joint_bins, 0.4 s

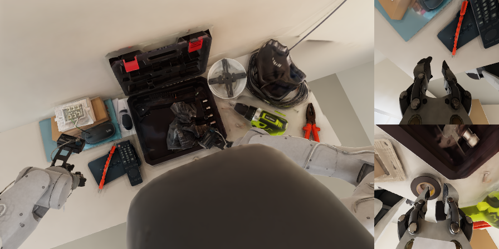R joints -64 -36 30 -123 -47 25 76, 249 -173 21, 11 9 -99, 59 -81 -1, 32. L joints -7 -15 25 -122 16 19 -60, 334 319 131, 20 6 -98, -53 -83 -15, 23. Camera 170 12 1007, 23 -8 -97, -33 -94 0

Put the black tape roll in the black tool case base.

130 129 124 130 130 129 124 73 128 128 128 128 128 128 128 47
